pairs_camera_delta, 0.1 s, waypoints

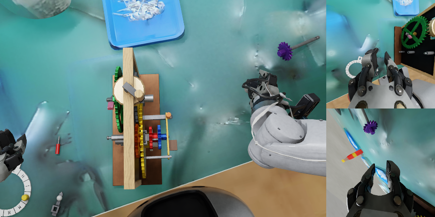R 252 -81 875, 12 -61 79, -31 73 61, 29. L -310 68 714, 18 -48 86, 97 -7 -24, 15. Camera 946, 0 -18 -98

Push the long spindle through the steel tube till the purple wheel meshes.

R: position x=+40 y=-26 z=+26 rotation rx=+4.3 ry=+15.9 rz=+5.0 grip=+1 | L: position x=+0 y=+0 z=+0 rotation rx=-0.6 ry=+0.0 rz=+0.6 grip=+1
